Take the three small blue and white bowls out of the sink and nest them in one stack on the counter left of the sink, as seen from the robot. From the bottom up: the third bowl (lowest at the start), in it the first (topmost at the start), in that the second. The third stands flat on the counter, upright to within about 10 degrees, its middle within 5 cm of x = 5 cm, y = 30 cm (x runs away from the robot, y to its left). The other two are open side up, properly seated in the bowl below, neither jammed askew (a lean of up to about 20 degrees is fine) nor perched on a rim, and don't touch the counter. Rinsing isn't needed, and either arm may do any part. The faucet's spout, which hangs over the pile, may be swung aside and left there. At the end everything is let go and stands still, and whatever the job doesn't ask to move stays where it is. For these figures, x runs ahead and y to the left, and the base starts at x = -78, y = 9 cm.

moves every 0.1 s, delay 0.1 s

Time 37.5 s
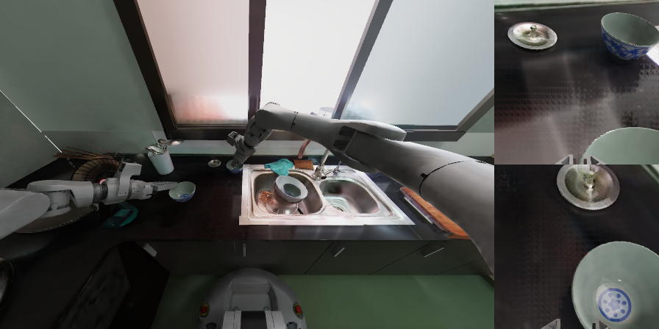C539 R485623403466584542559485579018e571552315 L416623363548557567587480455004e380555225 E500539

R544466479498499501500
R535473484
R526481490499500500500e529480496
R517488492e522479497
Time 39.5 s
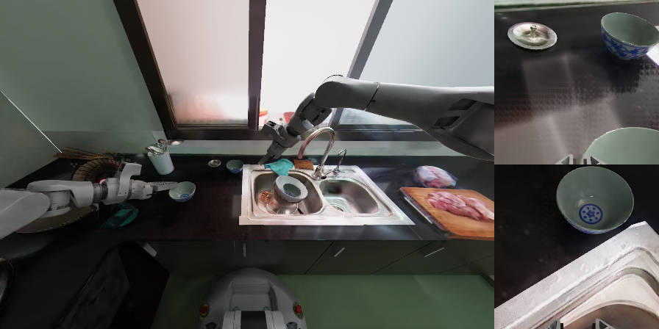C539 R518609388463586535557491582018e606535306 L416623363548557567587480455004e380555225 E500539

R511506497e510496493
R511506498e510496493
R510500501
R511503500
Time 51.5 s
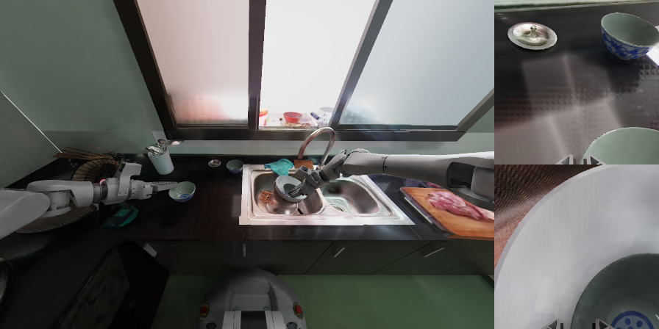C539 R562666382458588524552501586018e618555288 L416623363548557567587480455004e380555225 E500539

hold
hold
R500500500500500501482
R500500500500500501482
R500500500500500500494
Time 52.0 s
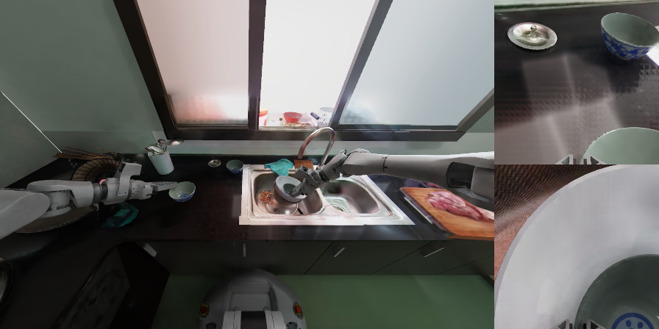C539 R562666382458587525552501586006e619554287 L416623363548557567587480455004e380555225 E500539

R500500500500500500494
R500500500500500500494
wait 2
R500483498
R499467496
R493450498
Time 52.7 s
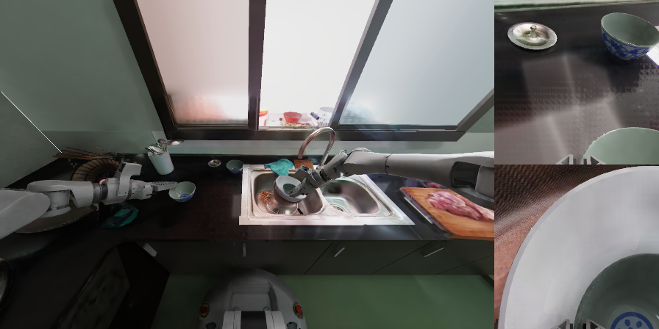C539 R561663381458587524552502586006e619553287 L416623363548557567587480455004e380555225 E500539

R487443499501501499494
R474446500502501497494
R464453500502501496494
R457457499502500496494e491492517
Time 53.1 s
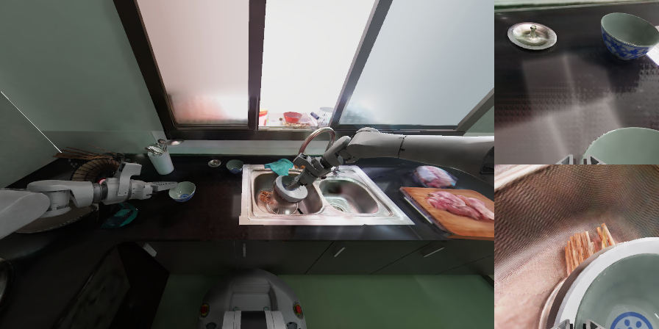C539 R553643379460588525553500585006e622545287 L416623363548557567587480455004e380555225 E500539

R455460499502500496494e486495521
R458472493500500497494
R462475492500499497494
R473479499502499497494
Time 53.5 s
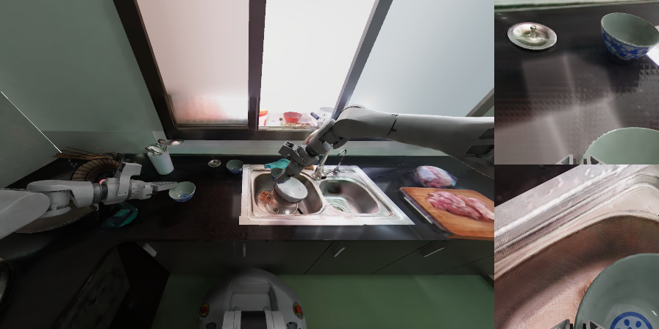C539 R536629378464589527554497584006e617542294 L416623363548557567587480455004e380555225 E500539

R482486500
R486491500
R486492501501500499494
R486492501
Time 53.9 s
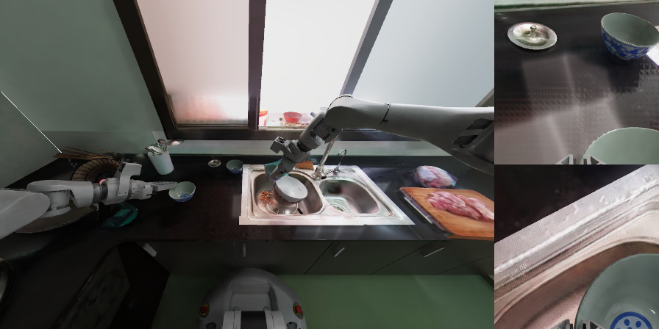C539 R528624377465589528553495584006e613541299 L416623363548557567587480455004e380555225 E500539

R489493501
R490494502501500498494
R489495502e492489509
R486495501e492488509
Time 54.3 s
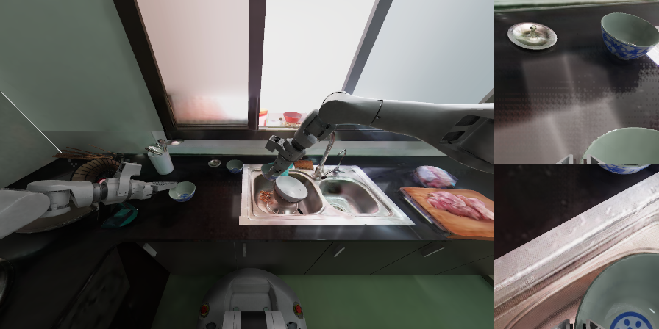C539 R524622376467590528554494584006e610540302 L416623363548557567587480455004e380555225 E500539

R486493504
R486495504502500499494
R487498501
R487499500
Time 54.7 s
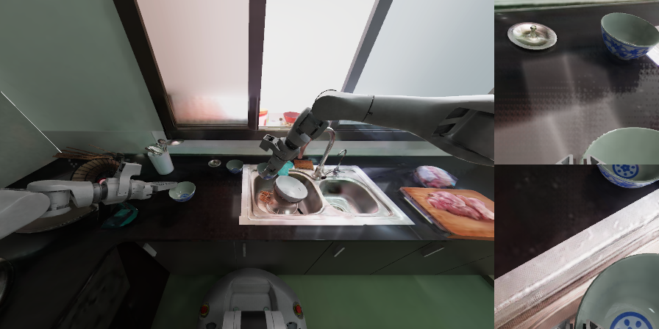C539 R518621376468590529554492584006e606537305 L416623363548557567587480455004e380555225 E500539

R487499501501500498494e490492508
R487501500e489491508
R485498503
R485499503
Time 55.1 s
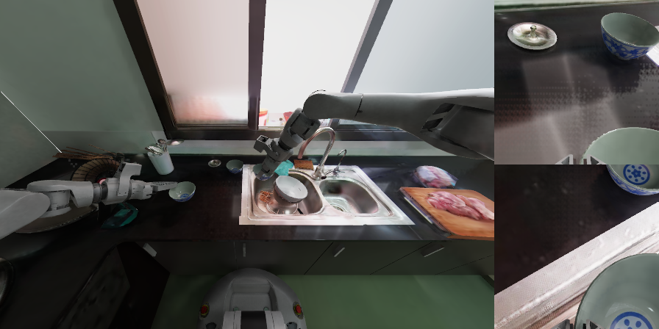C539 R513621376469590529554491584006e602536308 L416623363548557567587480455004e380555225 E500539

R487502501501500499494
R487504501
R486505500
R485506499500501499494e488495507
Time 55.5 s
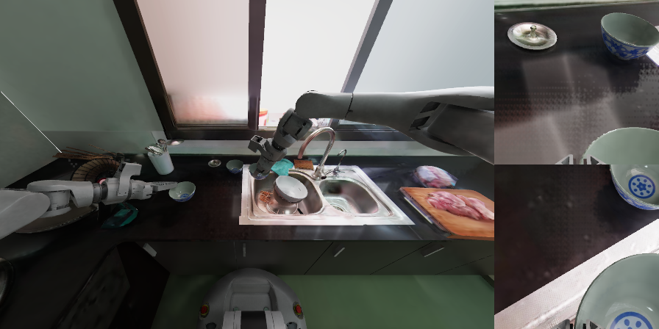C539 R508621376470590530553490584006e598535310 L416623363548557567587480455004e380555225 E500539

R487505499e489493506
R487501503502500499494
R487502504
R486505501
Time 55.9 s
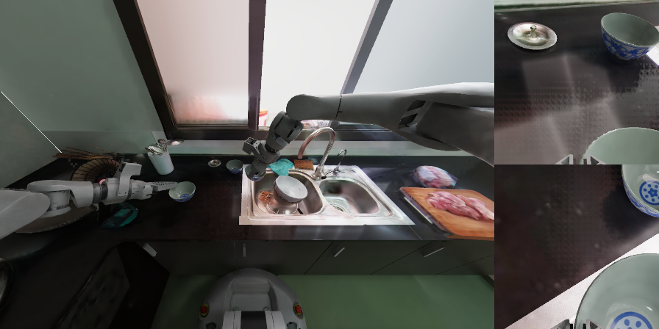C539 R503623376471591531554489583006e594535313 L416623363548557567587480455004e380555225 E500539

R486507499500500499494
R486508499
R490506499501500499494
R490506499
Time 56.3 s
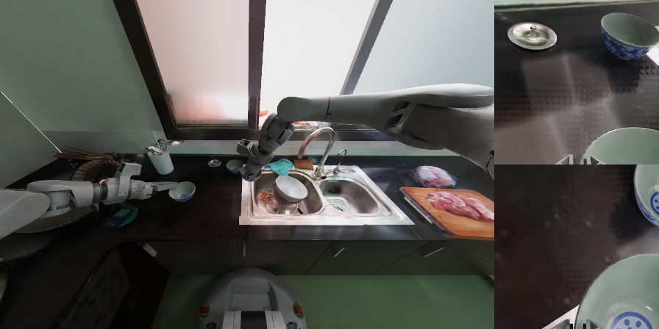C539 R497625376472591532554488583006e589535315 L416623363548557567587480455004e380555225 E500539

R488507499500500498494
R486508499
R486507499
R487508498501500499494
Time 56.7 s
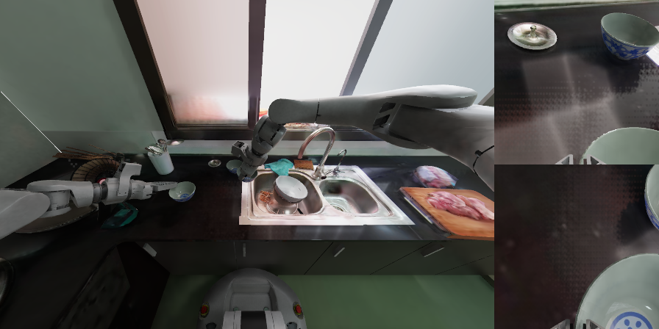C539 R492626375473591532554487583006e584536316 L416623363548557567587480455004e380555225 E500539

R487508499
R486508499500500499494
R491506499
R491505499500500498494
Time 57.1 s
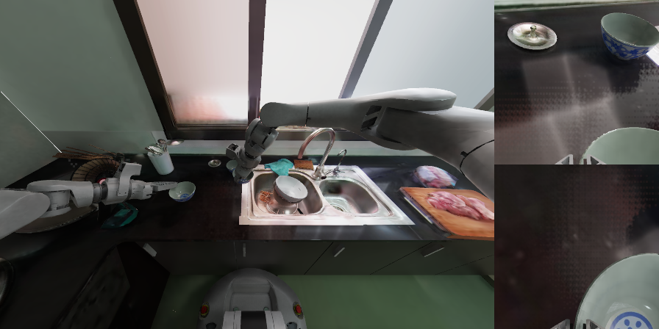C539 R487628375474591532554486583006e579538317 L416623363548557567587480455004e380555225 E500539

R490507500
R487507499
R490507498501500499494
R489507499
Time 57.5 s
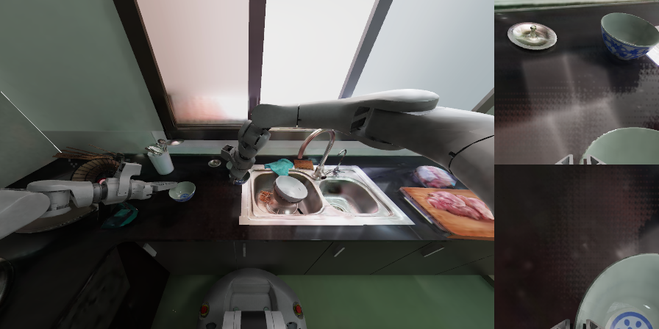C539 R482630374475591532554485583006e574538318 L416623363548557567587480455004e380555225 E500539

R488508499500501499494
R487507499
R486507499501500498494
R486507499
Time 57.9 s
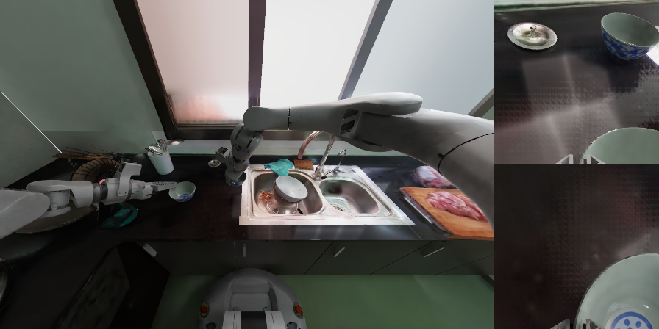C539 R477632374476591533554484583006e569540319 L416623363548557567587480455004e380555225 E500539

R489506499
R490506500
R489507500
R487507500501501498494
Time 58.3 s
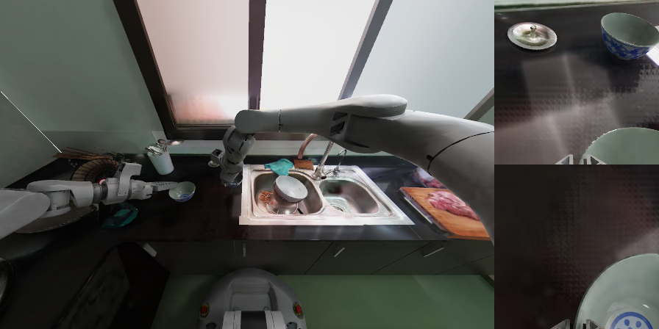C539 R472634373477591533554484583006e564541319 L416623363548557567587480455004e380555225 E500539

R487507500
R486507499
R487507499
R488507499
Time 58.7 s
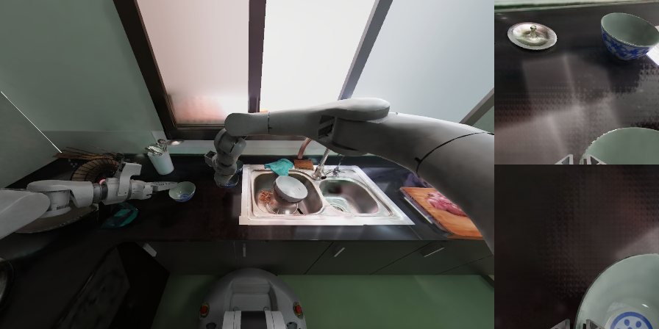C539 R467636373478591534554482582006e557542318 L416623363548557567587480455004e380555225 E500539

R491506500501500499494
R492505501
R492505502
R493505502501500498494
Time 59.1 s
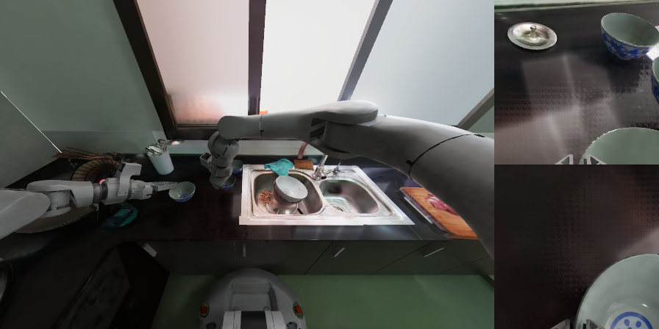C539 R463637372479592534554482582006e552543317 L416623363548557567587480455004e380555225 E500539

R495506502
R496506501
R498507501
R498506501
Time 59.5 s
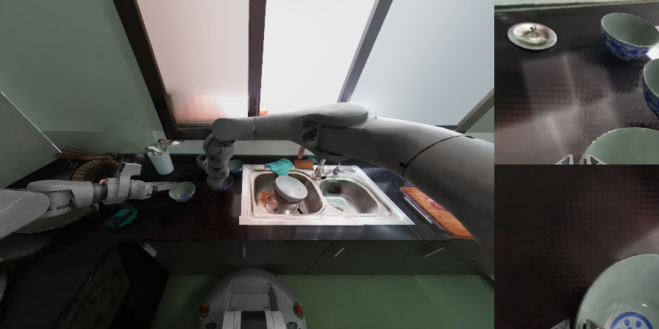C539 R460639372480592534554482582006e548544316 L416623363548557567587480455004e380555225 E500539

R499506501
R499506502
R500506503
R500506503
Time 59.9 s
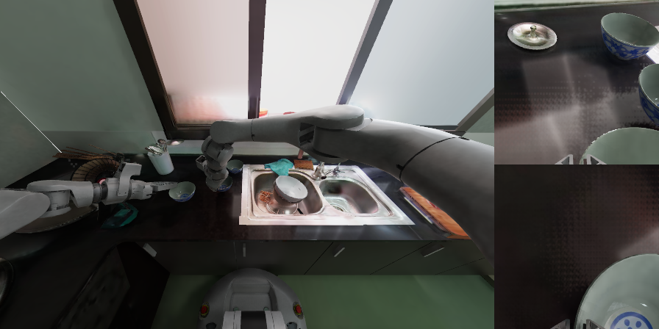C539 R459641372480592534554482582006e547545316 L416623363548557567587480455004e380555225 E500539

R500505503
R499504502
R500504503
R501504503
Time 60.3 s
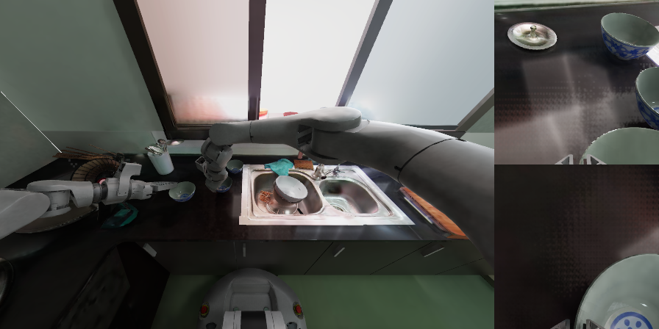C539 R458642372480592534554482582006e546546315 L416623363548557567587480455004e380555225 E500539

R501504503
R501504503
R501504503
R501503503
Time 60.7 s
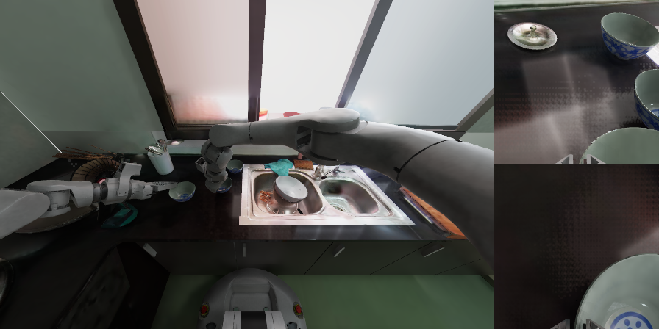C539 R458643372480592534554482582006e546546315 L416623363548557567587480455004e380555225 E500539

R501503503
R501504503
R501504503
R501504503
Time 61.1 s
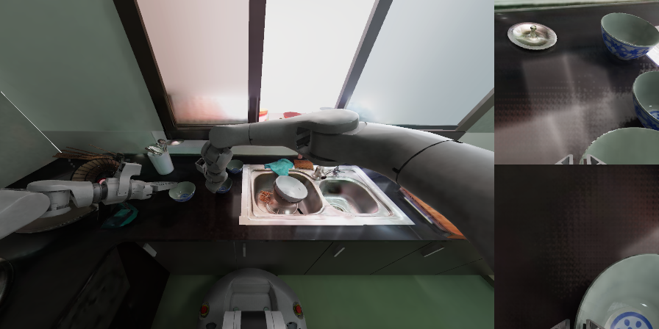C539 R458644372480592534554482582006e546547315 L416623363548557567587480455004e380555225 E500539

R502504503
R502503503
R502502503
R501502503e499505498
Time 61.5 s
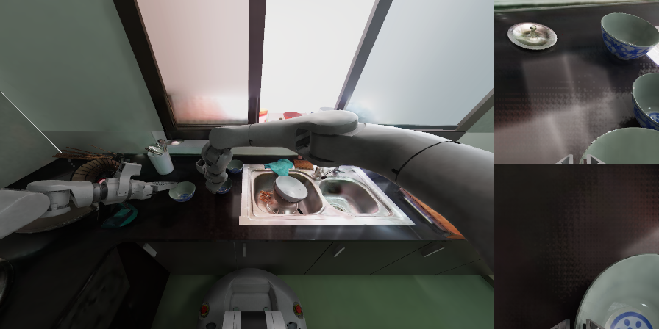C539 R458645372480592534554482582006e545547315 L416623363548557567587480455004e380555225 E500539

R501502503e499505498
R502501501
R502499502
hold
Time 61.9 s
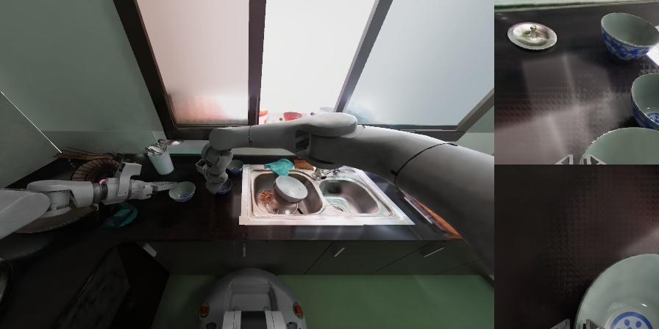C539 R458646372480592535554481582006e545548315 L416623363548557567587480455004e380555225 E500539

hold
hold
hold
hold
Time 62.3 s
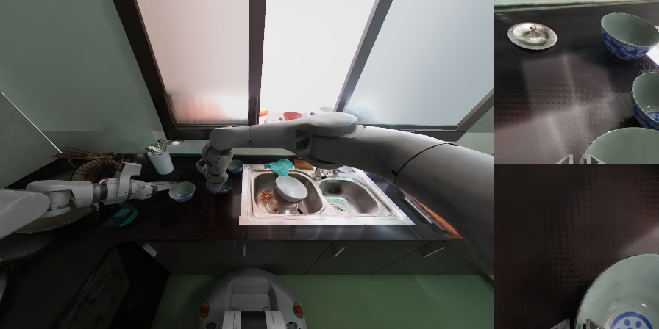C539 R458645372480592535554481582006e545548315 L416623363548557567587480455004e380555225 E500539

hold
R500500500500500500517
R500500500500500500517
R500500500500500500515
hold
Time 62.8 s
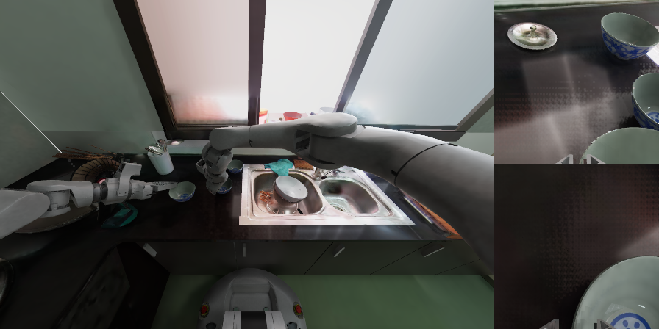C539 R458645373480592535554481582020e545548315 L416623363548557567587480455004e380555225 E500539

hold
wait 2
R505484500
R510468501501501501500
R525459510504502503500
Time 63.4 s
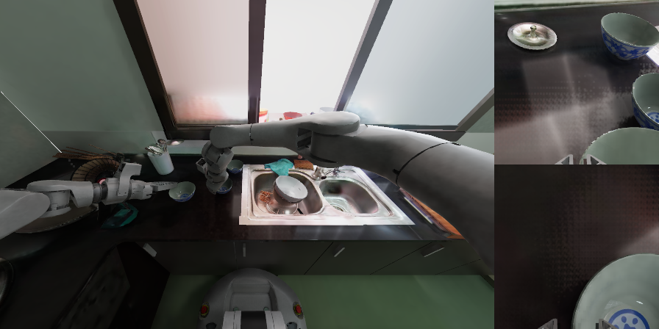C539 R459642372480592535554481582021e548547315 L416623363548557567587480455004e380555224 E500539

R539460517506503505500
R546460521506505506500
R547460521505505506500
R546460520505505506500
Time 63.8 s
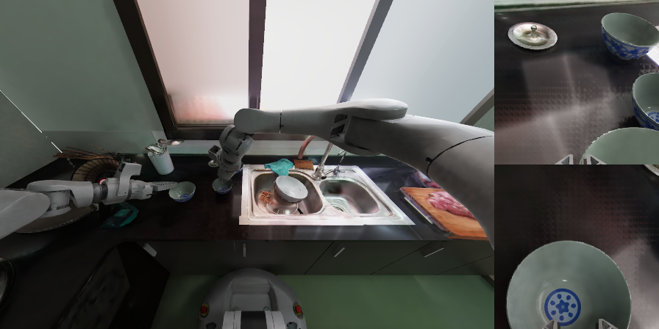C539 R474627377476588542558478578021e567542318 L416623363548557567587480455004e380555225 E500539

R546460520505505506500e552494491
R538467517504504505500e541496490
R534478513503504503500
R517489505502502502500
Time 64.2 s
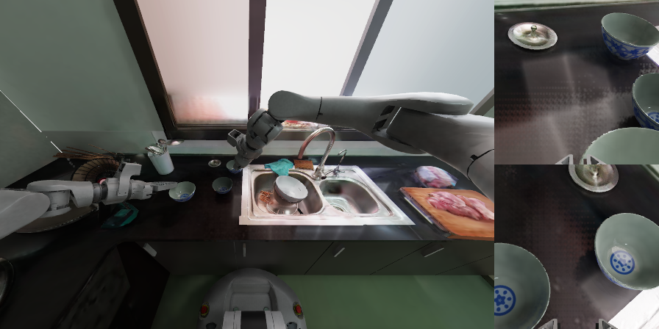C539 R489613384472583549564478574021e585539316 L416623363548557567587480455004e380555225 E500539

R506494503
R499497502
R498498502
R498498501
